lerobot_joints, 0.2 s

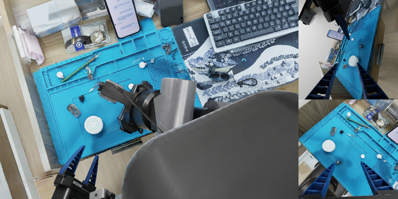R joints -21 -20 49 -124 169 -89 110, 283 21 97, 35 30 -89, 68 -73 2, 72. L joints 37 55 -32 -118 -164 20 -36, 202 160 105, 72 -60 -35, -60 -28 -75, 52. Camera 140 16 884, 17 -7 -98, -40 -92 0
{"right_j1.pos": -20.7, "right_j2.pos": -20.2, "right_j3.pos": 49.0, "right_j4.pos": -123.9, "right_j5.pos": 169.3, "right_j6.pos": -89.4, "right_j7.pos": 109.7, "right_grip.pos": 72, "left_j1.pos": 36.5, "left_j2.pos": 55.2, "left_j3.pos": -31.8, "left_j4.pos": -117.8, "left_j5.pos": -164.2, "left_j6.pos": 19.8, "left_j7.pos": -36.5, "left_grip.pos": 51}

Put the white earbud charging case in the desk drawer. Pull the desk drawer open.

{"right_j1.pos": -31.1, "right_j2.pos": -12.7, "right_j3.pos": 55.7, "right_j4.pos": -109.7, "right_j5.pos": 165.4, "right_j6.pos": -88.2, "right_j7.pos": 112.2, "right_grip.pos": 72, "left_j1.pos": 29.7, "left_j2.pos": 54.8, "left_j3.pos": -38.1, "left_j4.pos": -106.5, "left_j5.pos": -172.3, "left_j6.pos": 28.5, "left_j7.pos": -32.7, "left_grip.pos": 49}
